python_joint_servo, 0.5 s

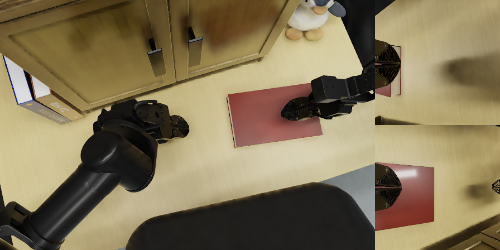R joints 34 -75 7 -112 -16 5 39, 244 -287 140, 9 55 -83, 99 -17 0, 0. L joints -21 29 -59 -114 155 -49 66, 288 -16 138, -8 -46 -88, 99 -16 -1, 0. Camera 147 16 969, 17 -5 -98, -30 -95 0
right.servo_j([0.600, -1.314, 0.124, -1.960, -0.276, 0.084, 0.680])
right.gripper.move(0.000)
left.servo_j([-0.363, 0.507, -1.024, -1.997, 2.698, -0.857, 1.150])
left.gripper.move(0.000)

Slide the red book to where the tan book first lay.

right.servo_j([0.558, -1.297, 0.145, -1.946, -0.267, 0.089, 0.701])
left.servo_j([-0.364, 0.505, -1.007, -1.980, 2.713, -0.825, 1.140])
